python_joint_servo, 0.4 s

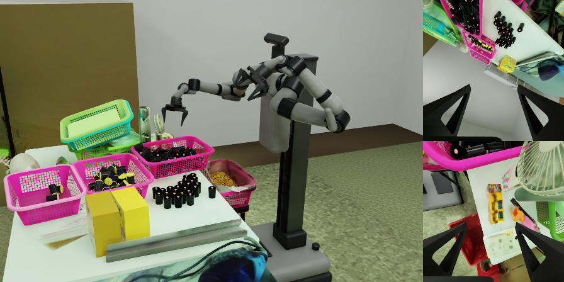R joints 17 61 31 -137 -10 27 -86, 421 -306 134, 26 29 -92, 96 -19 21, 89. L joints 45 69 126 -142 28 -38 -87, 278 258 415, 78 0 -63, -33 85 -42, 89. Camera 954 1765 807, -32 -88 -34, -94 34 0
right.servo_j([0.304, 1.066, 0.543, -2.394, -0.168, 0.467, -1.507])
right.gripper.move(0.089)
left.servo_j([0.790, 1.207, 2.199, -2.472, 0.481, -0.665, -1.523])
left.gripper.move(0.089)

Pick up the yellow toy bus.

right.servo_j([0.257, 1.067, 0.426, -2.244, -0.182, 0.287, -1.444])
right.gripper.move(0.077)
